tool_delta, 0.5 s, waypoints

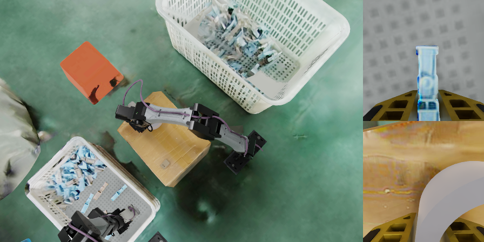R -174 1191 304, -11 99 12, 71 -1 71, 18. L -263 1390 -113, 28 94 19, 60 -1 -80, 18. Camera 1506, 0 97 26, 100 0 0

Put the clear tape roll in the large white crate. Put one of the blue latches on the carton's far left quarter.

R488511456500500501482 L513503464500500500482
